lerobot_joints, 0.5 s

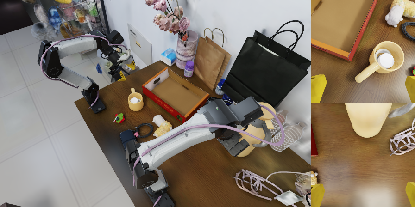R joints -14 78 97 -83 -7 -10, 275 -359 308, 45 1 -89, -3 -100 -2, 94. L joints 7 61 50 -61 42 58, 217 226 180, 31 -64 -71, -87 -50 7, 94. Camera -99 -452 909, 35 47 -81, 80 -59 0
{"right_j1.pos": -13.8, "right_j2.pos": 77.7, "right_j3.pos": 97.1, "right_j4.pos": -83.4, "right_j5.pos": -6.6, "right_j6.pos": -10.1, "right_grip.pos": 100, "left_j1.pos": 7.1, "left_j2.pos": 60.8, "left_j3.pos": 49.7, "left_j4.pos": -60.6, "left_j5.pos": 42.0, "left_j6.pos": 58.3, "left_grip.pos": 100}

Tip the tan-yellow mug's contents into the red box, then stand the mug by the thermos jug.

{"right_j1.pos": -13.8, "right_j2.pos": 77.7, "right_j3.pos": 97.1, "right_j4.pos": -83.4, "right_j5.pos": -6.6, "right_j6.pos": -10.1, "right_grip.pos": 100, "left_j1.pos": 4.0, "left_j2.pos": 60.0, "left_j3.pos": 40.7, "left_j4.pos": -55.7, "left_j5.pos": 52.0, "left_j6.pos": 71.6, "left_grip.pos": 100}
